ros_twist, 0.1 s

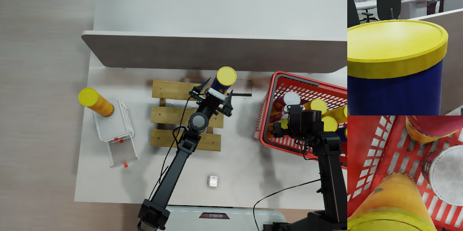R 452 -256 194, 32 3 -95, 9 -100 0, 67. L 572 36 326, 87 -49 -4, -49 -87 0, 87. Camera 315 193 1079, 19 1 -98, 4 -100 -1

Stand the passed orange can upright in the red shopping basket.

right_twist: {linear: {x: -0.002, y: 0.000, z: -0.004}, angular: {x: 0.00, y: 0.00, z: 0.00}}
right_gripper: {position: 0.026}
left_twist: {linear: {x: 0.054, y: -0.030, z: -0.025}, angular: {x: 0.00, y: 0.00, z: 0.00}}
left_gripper: {position: 0.088}
